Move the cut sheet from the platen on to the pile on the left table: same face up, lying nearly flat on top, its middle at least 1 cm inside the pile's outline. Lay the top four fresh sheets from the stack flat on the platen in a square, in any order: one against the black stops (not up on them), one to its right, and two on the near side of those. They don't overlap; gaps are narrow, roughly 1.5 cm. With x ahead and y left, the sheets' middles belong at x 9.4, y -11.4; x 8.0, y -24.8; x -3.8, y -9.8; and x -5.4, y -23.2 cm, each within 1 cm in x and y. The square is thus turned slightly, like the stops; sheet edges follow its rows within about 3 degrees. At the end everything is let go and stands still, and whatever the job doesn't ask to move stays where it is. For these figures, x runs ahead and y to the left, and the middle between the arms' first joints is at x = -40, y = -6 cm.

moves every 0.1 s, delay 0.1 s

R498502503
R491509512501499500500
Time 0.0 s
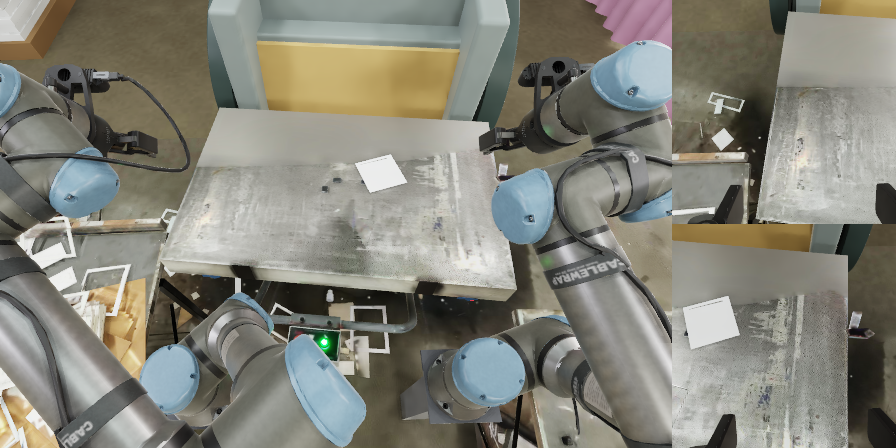C561 R579643369498589546600500504087 L399639367498588548600501503088

R480519525501497500500
R469531537502495500500
R461541544502494500500
R453551545503493500500
R448558543502492500500
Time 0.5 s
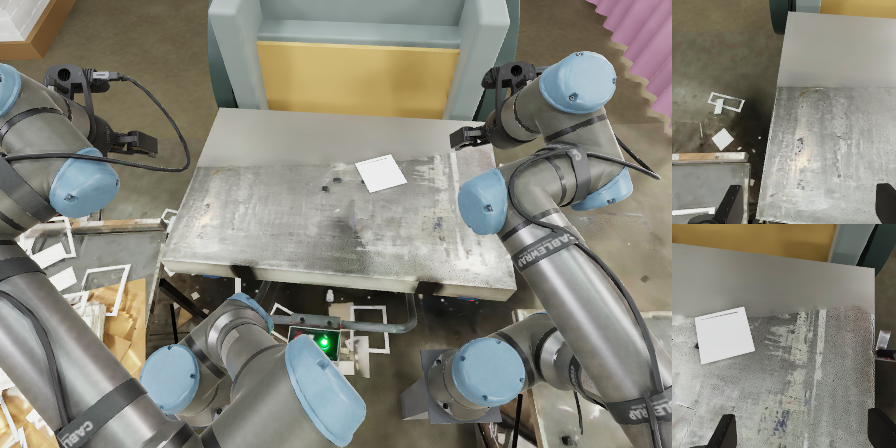C561 R567654383495588548599500511087 L399639367498588548600501503088

R444563538503491501500
R444565531503491501500
R445566522503491501500
R449563514503492500500
R456559507503493500500
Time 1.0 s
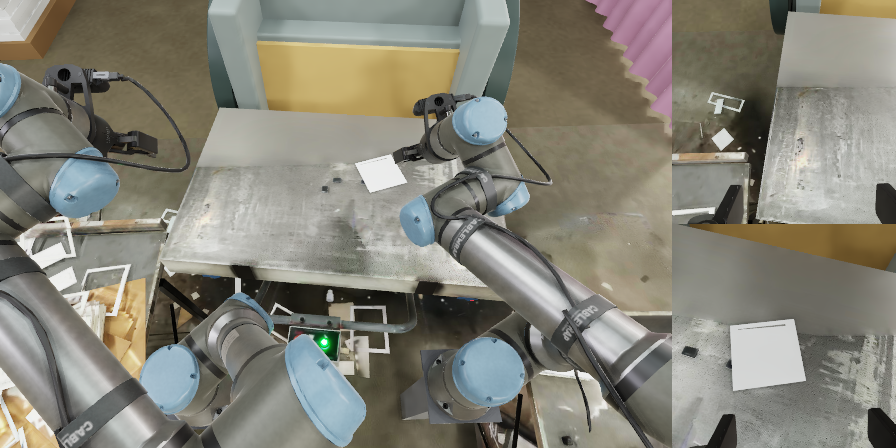C561 R543682398487585551597500524087 L399639367498588548600501503088

R462551502502494501500
R470543498502494501500
R478531497501495501500
R487520496501497500500
R495508499
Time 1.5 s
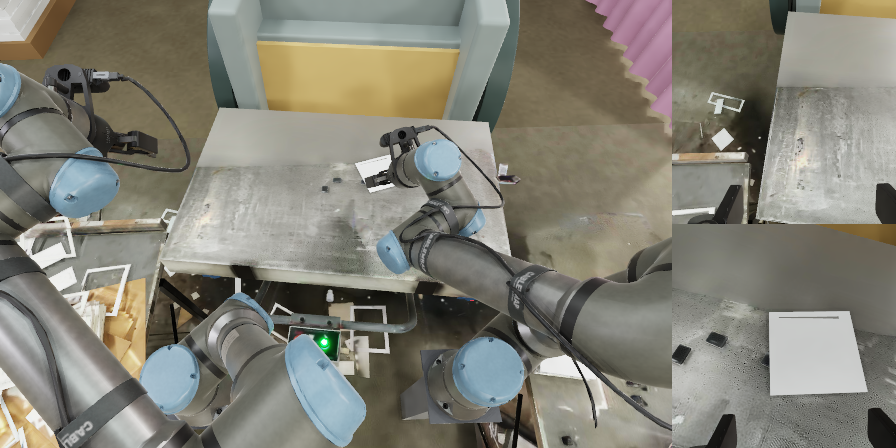C561 R528702399481583552594500533087 L399639367498588548600501503088

R498503499
hold
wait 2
R499502506
R496506520
R493513539501500501500
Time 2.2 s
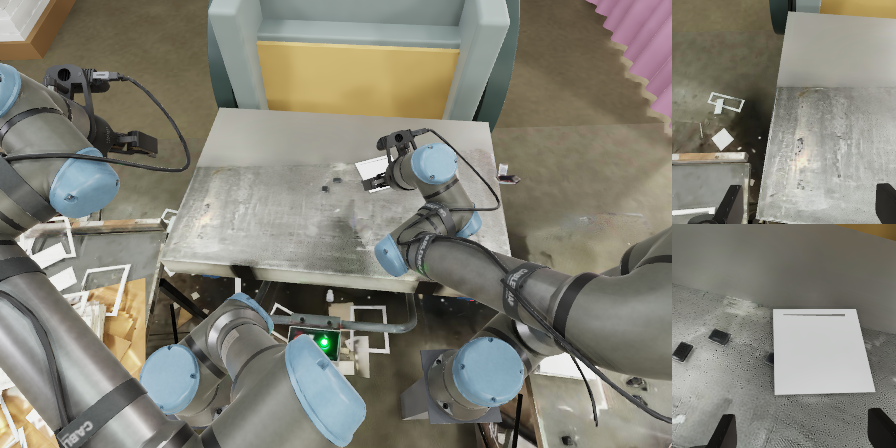C561 R527704399481583552594500533087 L399639367498588548600501503088

R492523556502500502500
R494533566502500503500
R499541569502500502500
R504545564502500502500
R508541551
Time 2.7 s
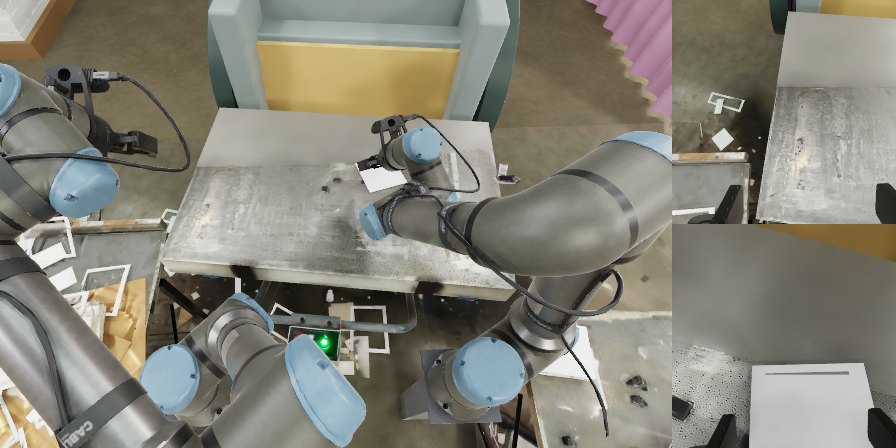C561 R525717425479581554594502533087 L399639367498588548600501503088

R507529534
R504513515
R501504504
hold
hold
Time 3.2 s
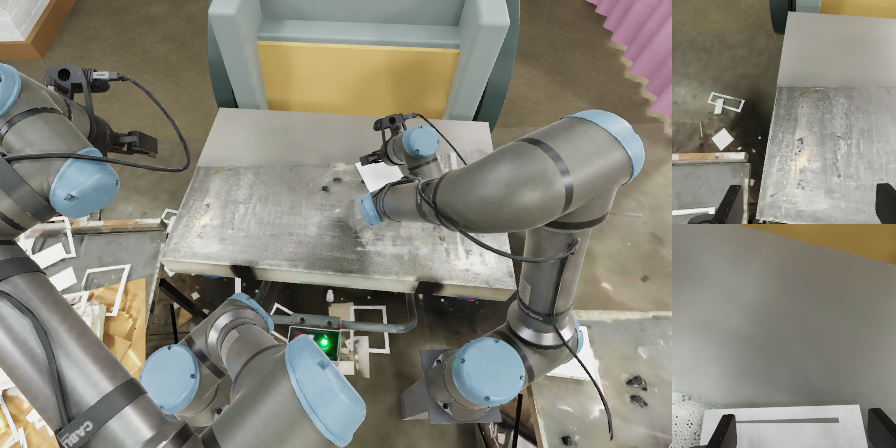C561 R527726436478581555594502533087 L399639367498588548600501503088

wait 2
R497502508
R492506522
R490508528
R494506518
R498502506
hold
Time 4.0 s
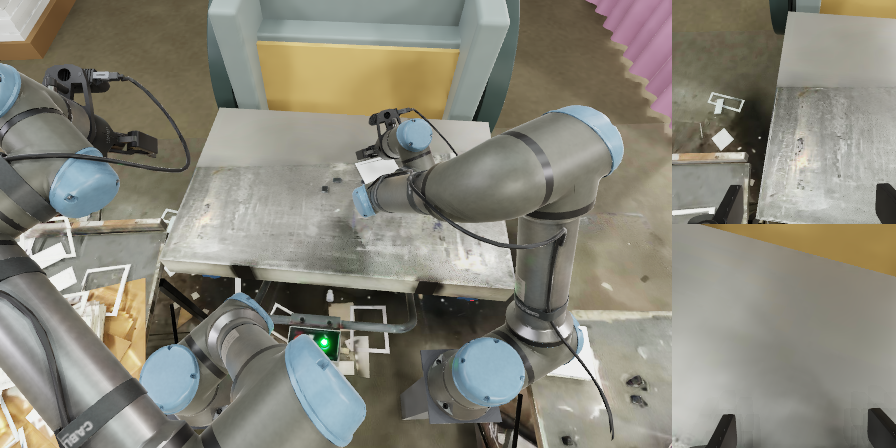C561 R524728444478580555594502533087 L399639367498588548600501503088

hold
hold
R500500500501500500474
R500501500501500500474
R500502500501500500476
R500502500500500500493
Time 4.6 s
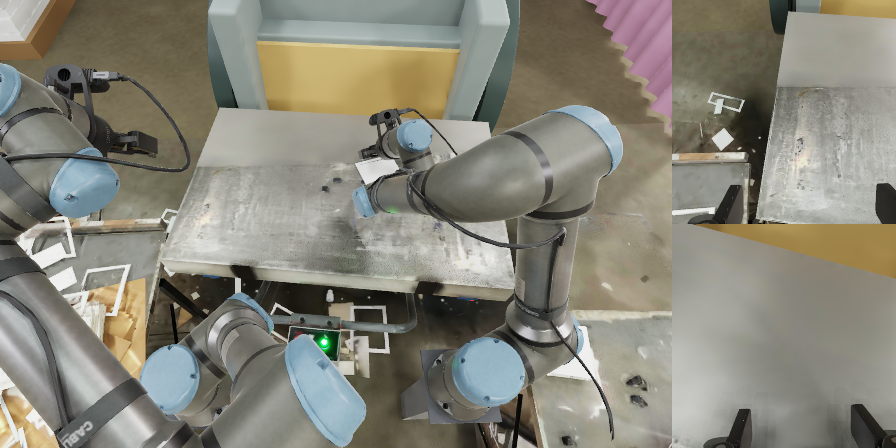C561 R525728444478580556594502533065 L399639367498588548600501503088

R500502500
R500503500
R500503500
R500503500
R500502500
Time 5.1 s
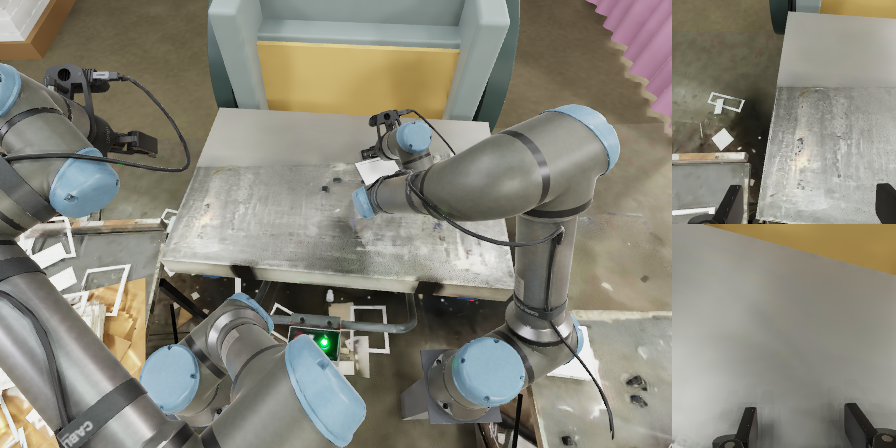C561 R524730444478580556594502533062 L399639367498588548600501503088

R500503499
R500503499
R500503499
R500502500
hold
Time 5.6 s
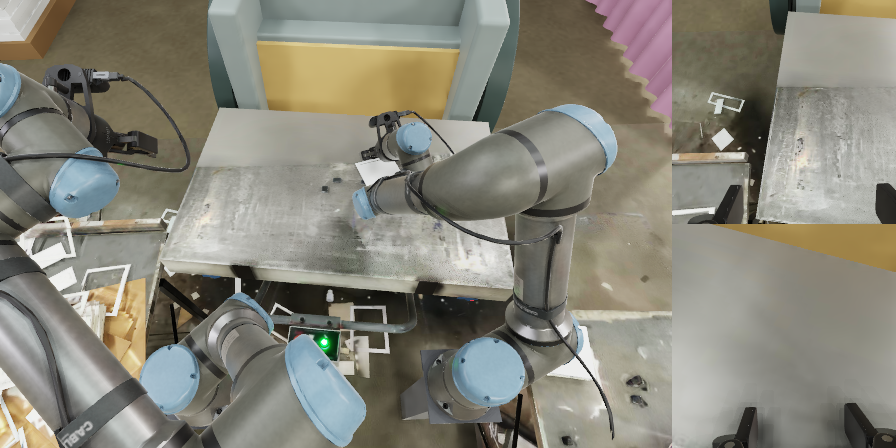C561 R524730444478580556594502533062 L399639367498588548600501503088

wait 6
R501500497
R502500494
R502500493
R502500493
R503500492500501500500
R504500490500502500500
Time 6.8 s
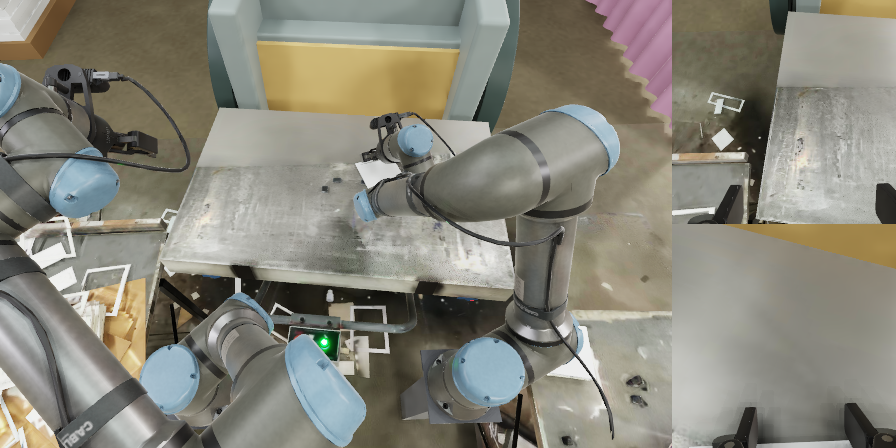C561 R525730442478580556594502533062 L399639367498588548600501503088

R504500490
R504500490499503500500
R504500489499503500500
R504500489499504500500
R504500488
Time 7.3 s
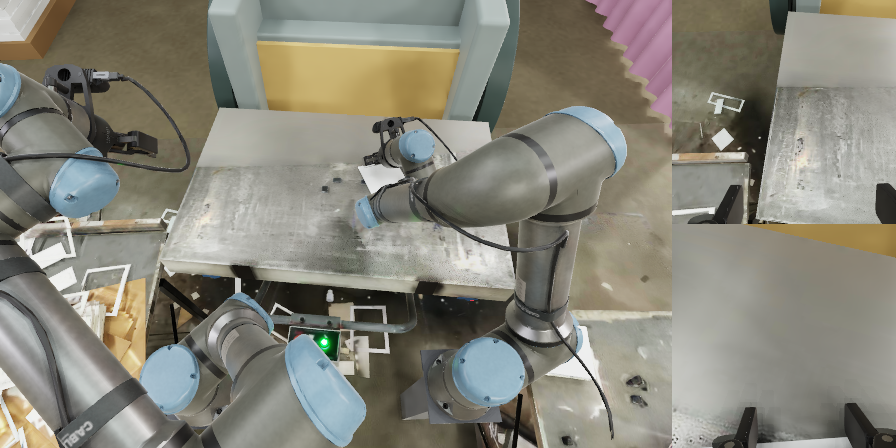C561 R527730438480580557596503529062 L399639367498588548600501503088

R503500492
R503500492500502499500
R502500492500503499500
R503500488500504499500
R504500488
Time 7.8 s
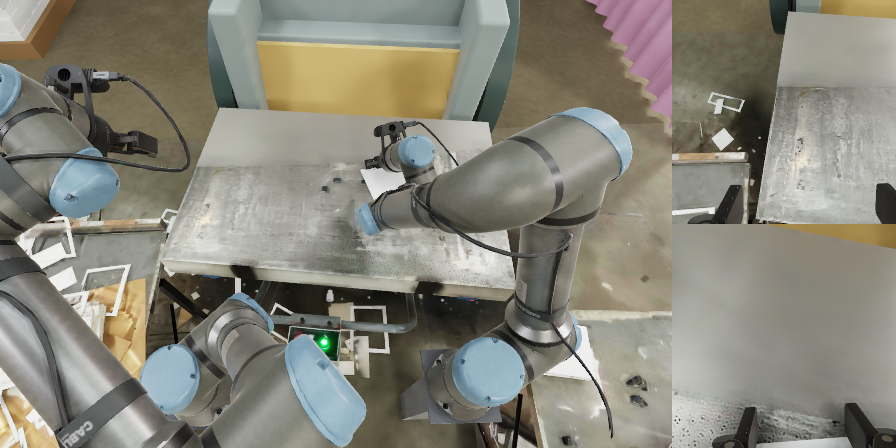C561 R528730434483580558597502526062 L399639367498588548600501503088

R503500492
R501499498493501498500
R499498502487500497500
R499500503482500496500
R499500503483500496500
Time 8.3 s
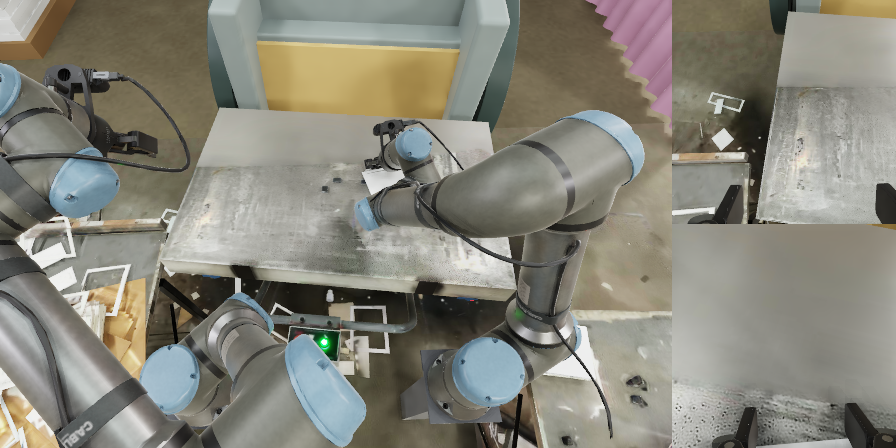C561 R529730432486586549597502524062 L399639367498588548600501503088

R500501501483500495500
R500501499482500495500
R502500495489501497500
R502499492495502499500
R504499489
